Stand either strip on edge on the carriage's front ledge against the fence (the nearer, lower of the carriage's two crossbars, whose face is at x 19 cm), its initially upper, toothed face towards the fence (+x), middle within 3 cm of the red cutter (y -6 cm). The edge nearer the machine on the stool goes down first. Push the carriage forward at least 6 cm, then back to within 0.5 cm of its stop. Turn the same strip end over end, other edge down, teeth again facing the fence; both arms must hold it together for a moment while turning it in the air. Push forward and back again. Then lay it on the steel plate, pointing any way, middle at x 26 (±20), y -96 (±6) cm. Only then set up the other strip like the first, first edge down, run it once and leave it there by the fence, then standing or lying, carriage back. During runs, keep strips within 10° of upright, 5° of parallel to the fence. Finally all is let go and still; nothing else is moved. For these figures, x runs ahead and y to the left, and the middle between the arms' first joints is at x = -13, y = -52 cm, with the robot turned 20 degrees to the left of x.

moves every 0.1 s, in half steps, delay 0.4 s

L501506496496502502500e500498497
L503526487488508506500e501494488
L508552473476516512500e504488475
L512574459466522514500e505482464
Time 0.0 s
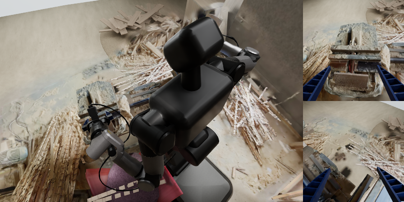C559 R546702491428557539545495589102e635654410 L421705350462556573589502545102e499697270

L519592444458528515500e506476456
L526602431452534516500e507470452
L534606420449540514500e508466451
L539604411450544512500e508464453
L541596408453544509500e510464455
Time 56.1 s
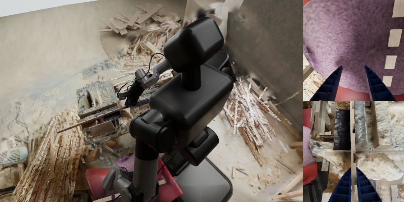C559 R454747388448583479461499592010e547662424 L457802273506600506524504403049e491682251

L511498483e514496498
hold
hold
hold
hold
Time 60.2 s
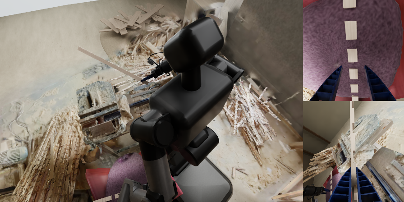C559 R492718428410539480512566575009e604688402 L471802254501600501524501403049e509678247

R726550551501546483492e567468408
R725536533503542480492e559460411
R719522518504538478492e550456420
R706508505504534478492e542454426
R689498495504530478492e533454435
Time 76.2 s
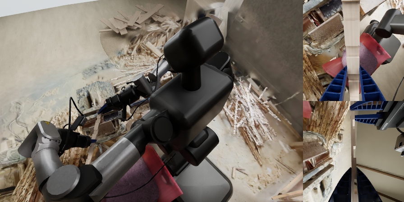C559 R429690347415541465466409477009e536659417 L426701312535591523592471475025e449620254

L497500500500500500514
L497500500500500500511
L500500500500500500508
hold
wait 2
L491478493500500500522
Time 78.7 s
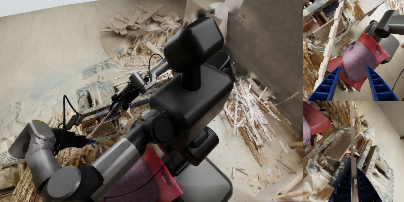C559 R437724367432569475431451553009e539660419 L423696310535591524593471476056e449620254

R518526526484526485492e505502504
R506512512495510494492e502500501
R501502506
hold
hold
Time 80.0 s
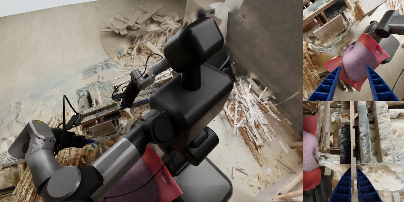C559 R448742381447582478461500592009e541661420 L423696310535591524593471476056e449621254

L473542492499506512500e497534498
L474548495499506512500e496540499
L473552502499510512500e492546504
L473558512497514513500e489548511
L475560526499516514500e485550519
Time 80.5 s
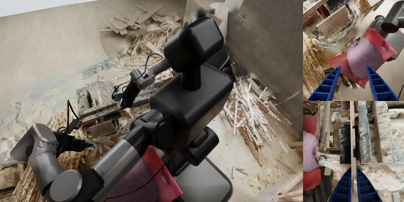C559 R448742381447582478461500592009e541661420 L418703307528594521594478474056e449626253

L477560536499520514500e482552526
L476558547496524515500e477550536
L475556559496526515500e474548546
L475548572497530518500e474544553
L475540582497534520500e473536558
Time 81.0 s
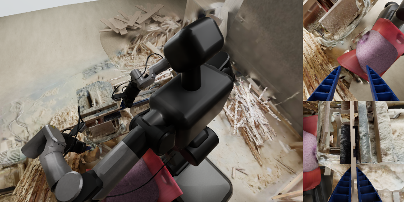C559 R448742381447582478461500592009e541661420 L411718309519597516593488464056e446638256

L474530589497536523500e472528565
L472520592494536524500e473522568
L471510596495536526500e475516572
L471500596495536526500e479508570
L473492593495536526500e481500566
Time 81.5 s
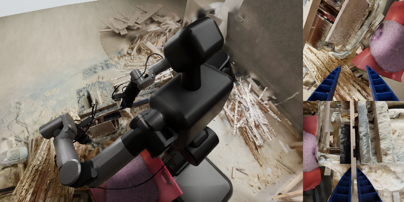C559 R448742381447582478461500592010e541661420 L404731325506599508581500442056e440649268

L473482588496532528500e485494562
L475478577496528525500e488492554
L480478568496526522500e490492548
L481478556498520519500e493492538
L487482540499514514500e496492528
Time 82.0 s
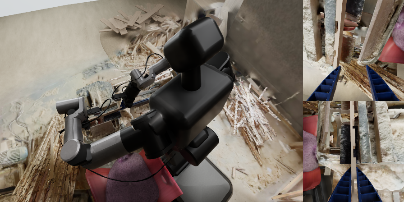C559 R448742381447582478461500592010e541661420 L397732348484599505557513419056e434652285

L492490524498508509500e498494516
L498498509e499498507
hold
hold
hold
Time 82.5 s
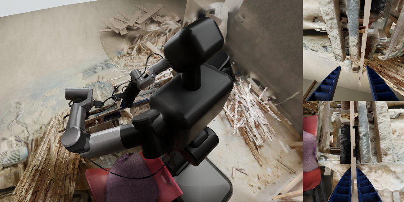C559 R448742381447582478461500592010e541661420 L392727362469595507540519410056e432651295

hold
R496514505 L497530500
R494526508500500503492 L496560502
R498520503 L501548496
R499522504 L501546496498502499500
R495528506 L496560499e505516514
R498522503 L501548496e503508510
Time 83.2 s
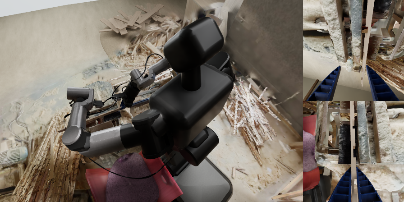C559 R447743382447582478461499592010e541661420 L391730364468594507538520410056e432652297

R499512502 L500522497
R496508502 L499516504
R499506502 L500522500
L500522497
L500520497
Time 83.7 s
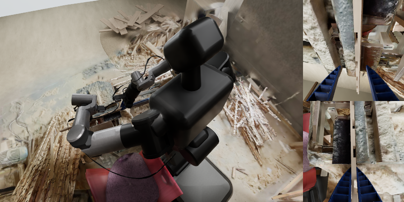C559 R446749384447582478461499592010e541664418 L391742363468595507538519409056e434656299

L501520498
L499516502498500499492
L496512505498500499492
L498504506500500500478
L500500503500500500482
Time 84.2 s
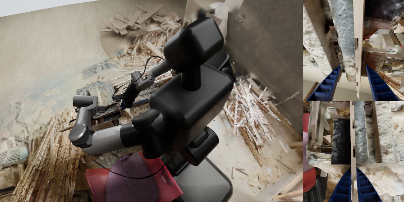C559 R446749384447582478461499592010e541664418 L391746364468595507538520410056e434658300

L500500500500500500491
L500500500500500500492
L500500500500500500492
L500500500500500500492
R496500505 L499500504
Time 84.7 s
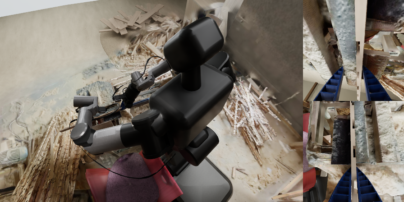C559 R446749384446582478461499592009e541664418 L391748364468595507538519409039e435659302

R495500509 L497500510
R492500519 L492500519
R490498525 L490500525
R487498530 L489500530
R487498533 L488500531
R486498535 L487498536
R485498536 L487498536
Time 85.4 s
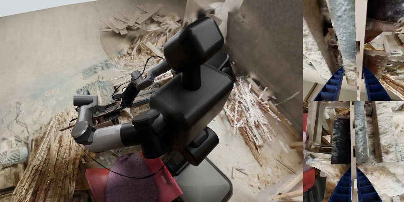C559 R445750387447582478461499592009e540664418 L390748367468595506538519409039e435660305

R485498536 L487500536
R486498535 L487500536
R487498530 L488500531
R489498527 L491500528
R491498521 L493498522
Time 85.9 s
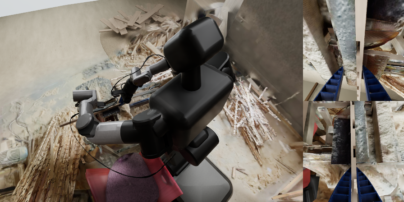C559 R442749395447582477460499592009e539663416 L387748375468595506538519409039e437661315

R493498515 L495498516
R497498508 L498500509
R498498503 L499500504
R498498499 L500500500
R501498496 L502500497
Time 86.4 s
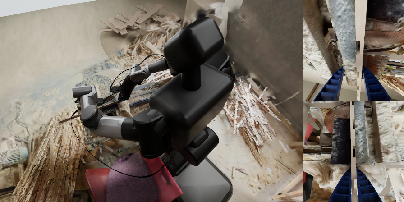C559 R440749401447582478460499592009e537663415 L384748381468595506538519409039e440661324

R503498490 L505500491
R505500484 L507500485
R507500478e503488512 L509502479
R508500473e503486512 L510502475
R511500470 L512502471
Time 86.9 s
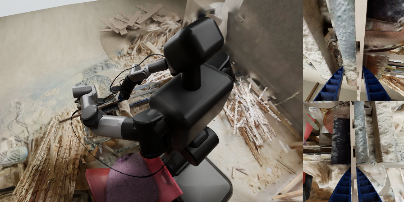C559 R440749401447582478461499592009e537663415 L384748381468595507538519409039e440661323

R513500467 L512500469
R511500466 L513500467
R511500466 L513502467
R513500467 L513502467
R513500467 L512502469
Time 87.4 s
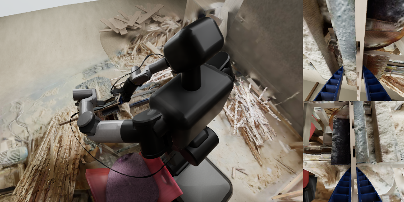C559 R442749396446582478462499592009e538661417 L386748375468595507538519410039e437661315

R509500472 L511500473
R507498478 L509500479
R506498482 L507500485
R505500486 L505500486
R502500491502498501514 L503500492
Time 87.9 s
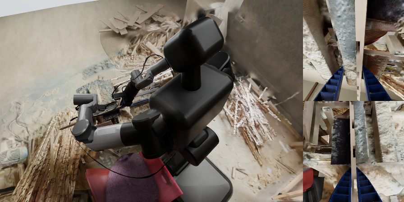C559 R445750388446582478461499592009e539661418 L389748368468595507538519409039e435660306

R502500494502498501514 L502500497
R502498497500500500510 L501500498500500500514
L501500498500500500510
L501500498500500500506
hold
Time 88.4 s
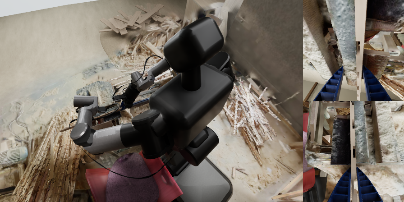C559 R446750385446581479461498592016e539661418 L391748364468595507538519409039e435659302

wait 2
R508476503 L500474497
R515450507 L502448494
R515426509500500500539 L503426492502500501522
R518416509499498502539 L505416491503502500522
R509446505500498503524 L501448496501502498511
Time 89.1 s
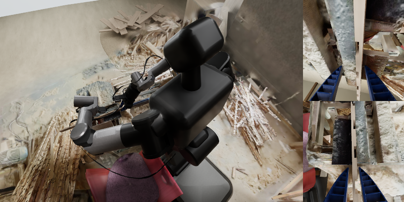C559 R447749384446582478461499592022e540661419 L391748364468595506538519409049e435659301

R500482503502500501505 L499482502
hold
hold
hold
hold
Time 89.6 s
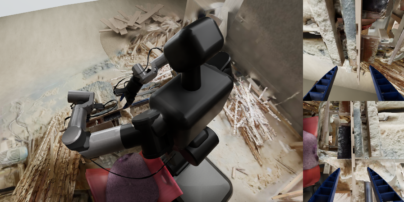C559 R451735386446582478461498592060e544653427 L392733362468595507538519409070e432651296

hold
hold
hold
hold
hold
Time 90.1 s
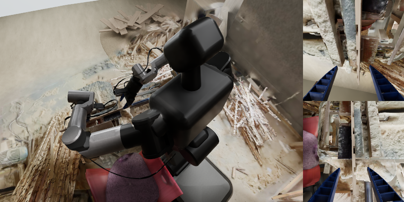C559 R451735386446582478461498592060e544653426 L392733362469595507537519409070e432651296

hold
hold
hold
hold
hold
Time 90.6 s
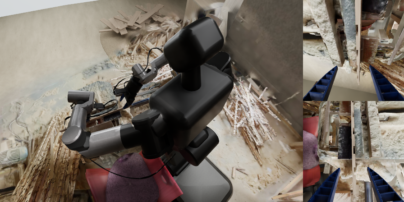C559 R450735386446582478461498592060e544653426 L392733362469595507537519409070e432651296

done
